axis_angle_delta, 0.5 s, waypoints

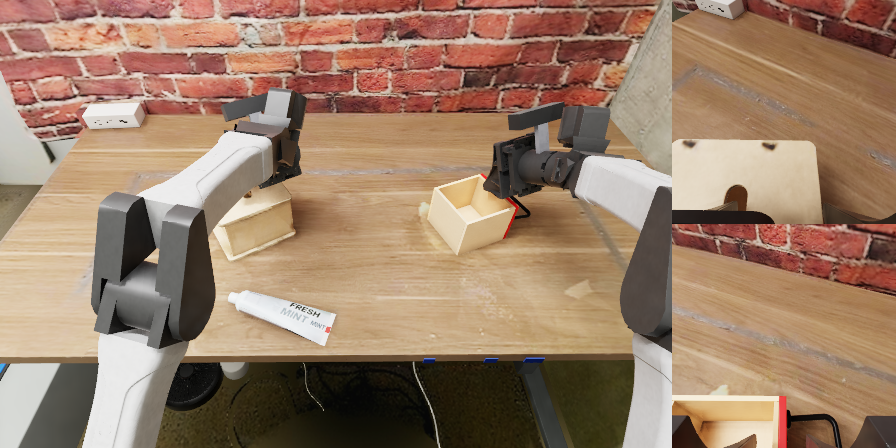R 607 -292 97, 80 33 -51, 40 -92 2, 42. L 608 172 103, 70 43 -57, 52 -86 -2, 74. Camera 2 17 608, 70 1 -72, 1 -100 0

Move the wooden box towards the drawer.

right position: -0.3 0.0 -2.1; rotation: 0.04 1.00 0.00 2.1; gripper: 4.2
left position: 0.6 -0.2 -0.5; rotation: -0.42 -0.91 0.00 1.2
